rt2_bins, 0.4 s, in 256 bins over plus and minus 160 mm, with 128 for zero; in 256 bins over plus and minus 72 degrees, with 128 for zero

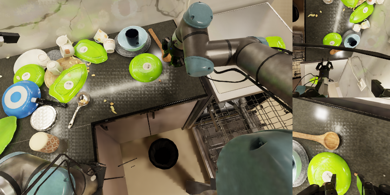R 551 -23 151, 22 23 -95, -74 -60 -31, 42. L 320 302 560, 61 -39 -69, 76 55 36, 88. Camera 77 -10 771, 41 10 -91, 11 -99 -6

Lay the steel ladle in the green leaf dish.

0 129 128 128 128 128 128 132 128 128 128 128 128 128 0
